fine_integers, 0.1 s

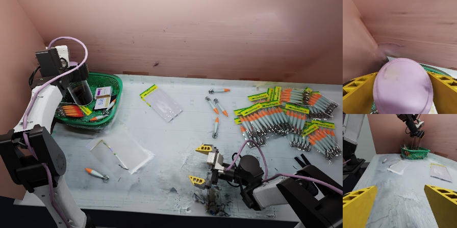R 254 -29 95, 26 96 -14, 97 -25 7, 94. L 584 485 192, 79 25 -56, 27 -96 -5, 87. Camera 42 46 804, 50 3 -86, 5 -100 0
25386,-2865,9452,-14844,-12228,-13624,9370,58424,48539,19176,-26198,-3225,-13728,8658

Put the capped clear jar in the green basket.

25383,-2859,9455,-14832,-12246,-13641,9438,58511,48312,19188,-25968,-3213,-14045,7062
